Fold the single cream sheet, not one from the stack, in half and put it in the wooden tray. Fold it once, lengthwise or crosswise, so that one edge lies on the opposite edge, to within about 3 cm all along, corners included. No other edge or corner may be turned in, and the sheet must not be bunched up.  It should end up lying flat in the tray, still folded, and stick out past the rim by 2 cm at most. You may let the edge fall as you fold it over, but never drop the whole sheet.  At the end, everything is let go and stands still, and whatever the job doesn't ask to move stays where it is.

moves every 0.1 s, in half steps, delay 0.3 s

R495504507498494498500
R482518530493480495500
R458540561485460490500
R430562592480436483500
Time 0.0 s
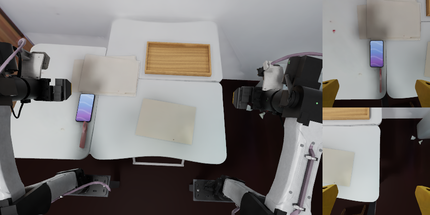C570 R575643314499589545600503497094 L415641319502588547600500496094

R404578611481416477500
R375594616483400474500
R350612605483388472500
R333628584484382470500
R328636560483382472500
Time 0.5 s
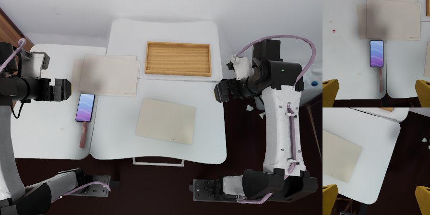C570 R561659328490596526595501531094 L415641319502588547600500496094

R332634536487388474500
R353620518491400479500
R384592508496418485500
R426554509501444490500
R464516516506468497500
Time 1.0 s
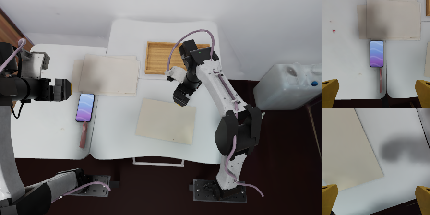C570 R525691339495600500548503588094 L415641319502588547600500496094

R485492522510482499500
R491486525510490501500
R491486521510492501500
R491488521508494501500
R492490519508496501500
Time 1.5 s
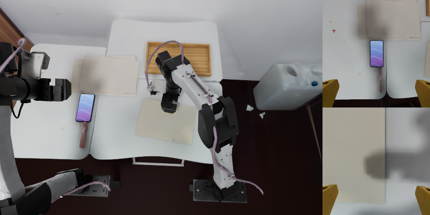C570 R514702337501600494521506597094 L415641319502588547600500496094

R494494515506496501500
R497500506
R498500504
hold
hold
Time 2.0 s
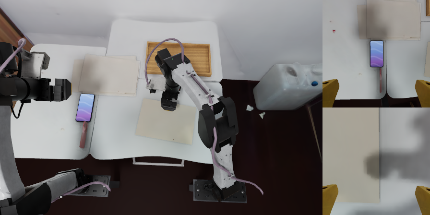C570 R513701339500600497519503598094 L415641319502588547600500496094

hold
hold
R498530498500500500460
R496554498500500500460
R504560486494500497464
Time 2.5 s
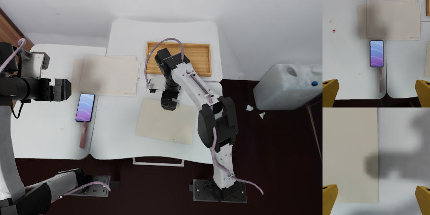C570 R513701340500600498518502598094 L415641319502588547600500496094

R511566473489502493482
R511562477491502495491
R511556479493502495500
R511552477493502495500
R511544477493502495500
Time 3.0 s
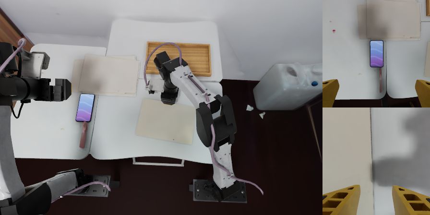C570 R511708342499600501518499598037 L415641319502588547600500496094

R511540477491502495500
R511536479490502497500
R511536479492502497500
R511536479492502497500
R513536477492502497500
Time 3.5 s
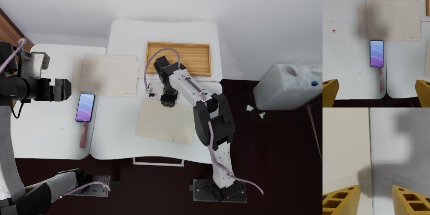C570 R511714342499600501517499598037 L415641319502588547600500496094

R513530477492502497500
R513524477490502497500
R511520479492502497500
R511518479492502497500
R511516479492502497500
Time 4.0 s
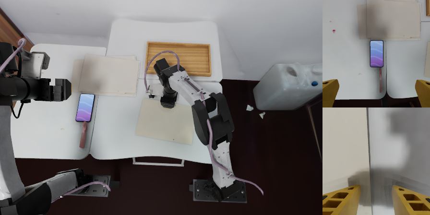C570 R511717342499600502517499598037 L415641319502588547600500496094

R511516479492502497500
R510514483492502497500
R510512483494502497500
R508512485494502497500
R508512485494502497500
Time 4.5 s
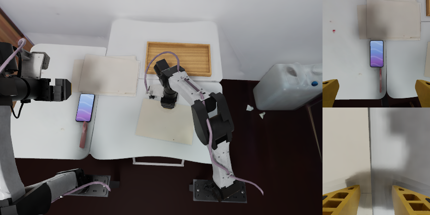C570 R512718341499600501517499598037 L415641319502588547600500496094

R508510487494502497500
R508510487494502497500
R508510487494502497500
R508510487494502497500
R508510487494502497500
R508510487494502497500
R508510487494502497500
R508510487494502497500
R508504487494502497500
R508498487494502497500
R508498487494502497470
R508498487494502497470
R510498497498502496488
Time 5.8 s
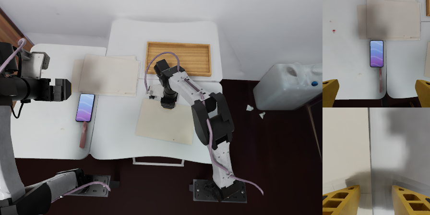C570 R512718341499600501518499598037 L415641319502588547600500496094

R510500503
R510500503
R507500505
R506486503506500499500
R504472502510500497500
R504456497521500494500
R504442497531502494500
R497420490541500493500
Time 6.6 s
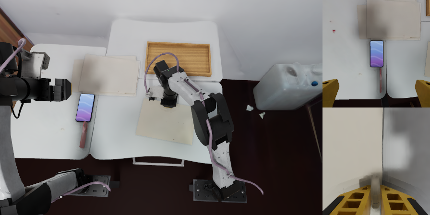C570 R512718339500600498517502598008 L415641319502588547600500496094

R486400484551500494500
R481390472557500495500
R481392461557500495500
R489420474541502497500
R497446494526504499500
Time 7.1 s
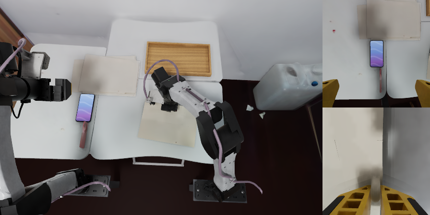C570 R513712334506598517516482597008 L415641319502588547600500496094

R499464508516506502500
R497470508512504503500
R491468507509502505500
R489468507509500507500
R489470507507498507500
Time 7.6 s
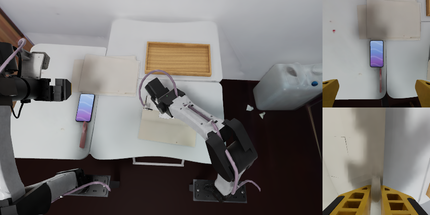C570 R512704330511593534515465592008 L415641319502588547600500496094

R489476505505498505500
R492488503
R494494503
R496494503
R495494505
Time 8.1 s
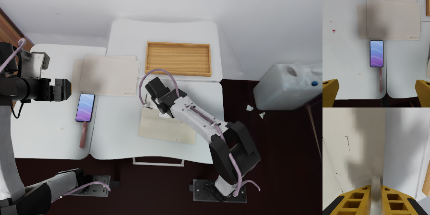C570 R512700330509593537516462591008 L415641319502588547600500496094

R497494506
R497494506
R498494504
R498496504
hold
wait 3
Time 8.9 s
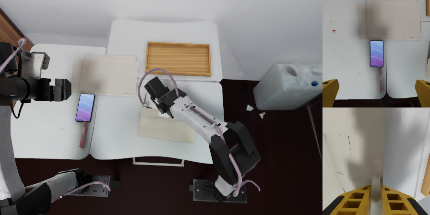C570 R511700330509592538516462591008 L415641319502588547600500496094

hold
R495488473516500498500
R490476448531500496500
R499482445527502493500
R508498436526506489500
R514514431526510487500
R516520437520508486500
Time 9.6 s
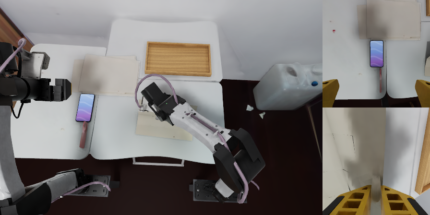C570 R507696327506588547514453587008 L415641319502588547600500496094

R513524439513508492500
R515532441509510493500
R513538441505508495500
R514544449498508496500
R517544460494510497500
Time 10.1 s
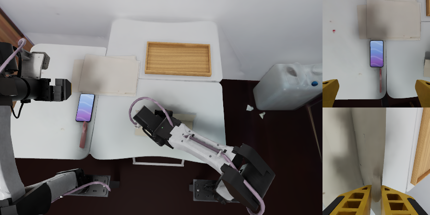C570 R505695315508581558512441580008 L415641319502588547600500496094

R517544464492508497500
R517546464490506497500
R518548464489504495500
R518544470489502495500
R518542472474502497529
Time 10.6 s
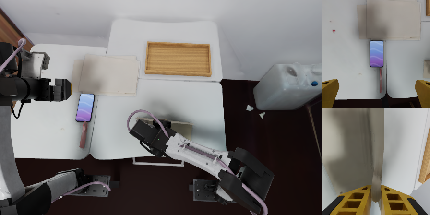C570 R504699307509581558514442580008 L415641319502588547600500496094

R518542472458502499529
R513540473447500502515
R500532482444502509500
R494532481442498511500
R493532477438496511500
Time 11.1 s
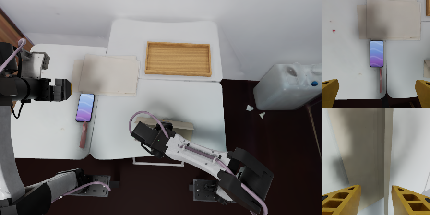C570 R506703302510588547515452586036 L415641319502588547600500496094

R491532475438496511500
R489530474438496513500
R489526476454496511500
R490524481471496509500
R494520483481496506500
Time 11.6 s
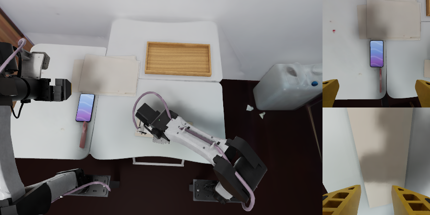C570 R506704301506599515519484597036 L415641319502588547600500496094

R501518488486498502500
R503518492490498499500
R505518495490500499500
R505516495492500497500
R504510497
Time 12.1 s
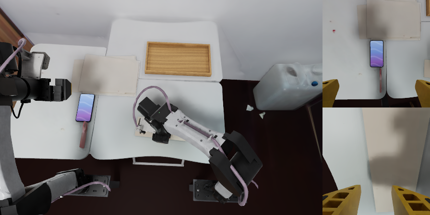C570 R504705299500600503518497598036 L415641319502588547600500496094

R502504498
hold
hold
R502518498500496500500
R502530496500492500500
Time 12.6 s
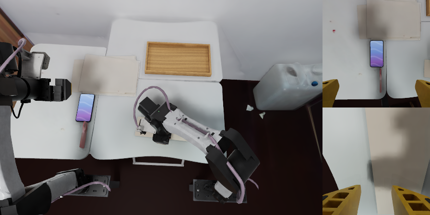C570 R505707299501600499518501598036 L415641319502588547600500496094

R505540491500490498500
R514544482497490496500
R517540480495492493500
R514536482497494496500
R512534485497496496500
R514534484497498496500
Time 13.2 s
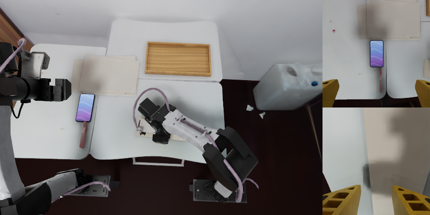C570 R504711299500600500514500599036 L415641319502588547600500496094

R514534484497498496500
R514534482497498496500
R514528484497498496500
R514522484497498496500
R512516483
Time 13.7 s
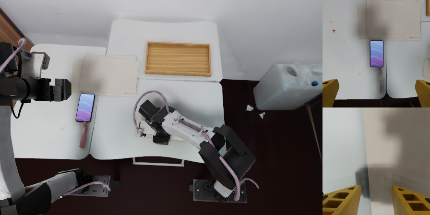C570 R504715299499600500512500599036 L415641319502588547600500496094

R512516483
R512516483
R510512487
R505506495
R502502498
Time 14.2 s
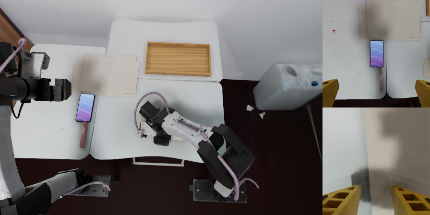C570 R505717298500600499512501599036 L415641319502588547600500496094

hold
hold
R502500498500500498471
R502500498500500498471
R500500498498500500488
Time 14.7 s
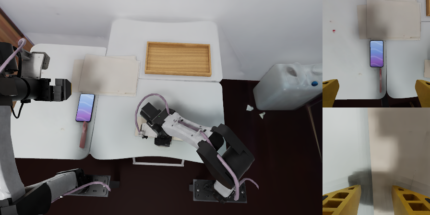C570 R506718298501600499512501599036 L415641319502588547600500496094

hold
hold
hold
R500486500
R500470502
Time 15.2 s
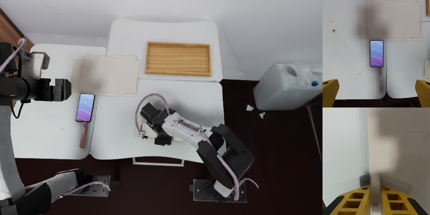C570 R506718297501600499512501599008 L415641319502588547600500496094

R501432524
R494394552505500505500
R479406560513500512500
R478436550514500514500
R487462527511498509500
R489468521509500507500
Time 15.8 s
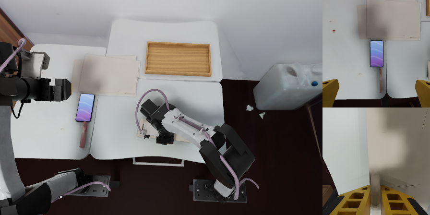C570 R508711298506600493512506599008 L415641319502588547600500496094

R487468523509500509500
R487468523509500509500
R490472519509500507500
R493480511507500505500
R497490506
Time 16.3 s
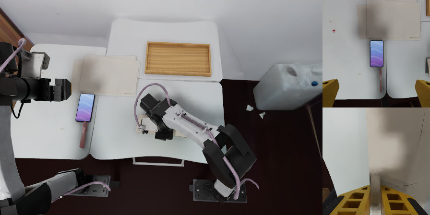C570 R507708301504600495511504599008 L415641319502588547600500496094

hold
hold
hold
R497498510
R492496533506500503500
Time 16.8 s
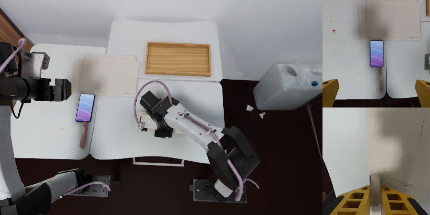C570 R506705302501600498511501599008 L415641319502588547600500496094

R486496567510498503500
R485502603514496504500
R487512635518494500500
R497518661522492499500
R508518680527492495500
R523520690531492494500
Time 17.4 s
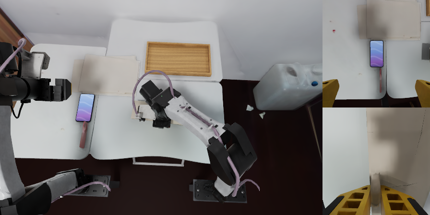C570 R502700315495600507512494599008 L415641319502588547600500496094

R539522694531492490500
R558526688530492486500
R569530678528492483500
R579534661526492481500
R580536637523494479500
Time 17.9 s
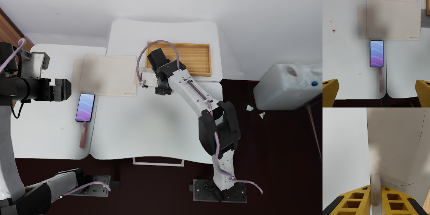C570 R505698355492595530511471595008 L415641319502588547600500496094

R575538610517496480500
R561540582512496481500
R540542551506496485500
R519542523499496490500
R503542508497498494500
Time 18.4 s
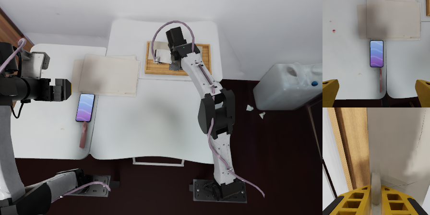C570 R520697387499587550508450587008 L415641319502588547600500496094

R500542504495498495500
R500542504495500495500
R500544502495500495500
R500546500492500497500
R500542498492500497500
